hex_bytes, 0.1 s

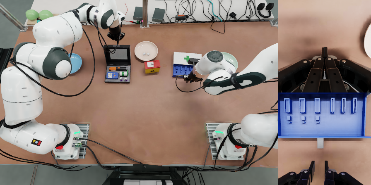R 346 876 386, 0 100 8, 99 1 -12, 23. L -188 809 700, 0 100 0, 100 0 -4, 1. Camera 940, -3 95 32, 100 3 0

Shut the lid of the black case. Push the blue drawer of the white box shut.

8007FB8198077FF7FFC2A800800800800800800FF0
